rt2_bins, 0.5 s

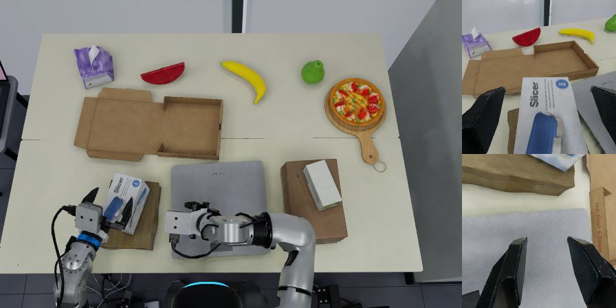R 277 70 120, 41 51 -76, 91 -14 40, 37. L 305 231 201, 91 -31 -27, -32 -95 -1, 81. Camera 65 -31 1081, 36 -2 -93, -4 -100 0

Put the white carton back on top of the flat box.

0 128 128 128 128 128 128 139 128 127 129 129 128 129 0
